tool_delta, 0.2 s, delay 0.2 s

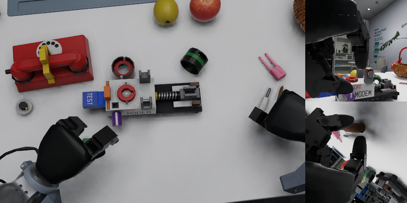R 256 755 227, 13 92 38, -94 -1 34, 25, tips 4 67 127, 3 100 122, -41 42 60. L -82 670 158, 51 72 48, -66 68 -33, 30, tips 5 -64 119, 1 -108 125, -40 -49 61. Camera 776, 0 94 34, 100 0 0

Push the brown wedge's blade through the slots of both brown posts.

R504501508500500499497t500499500i500500500 L500500500500500500505t500500500i500501500
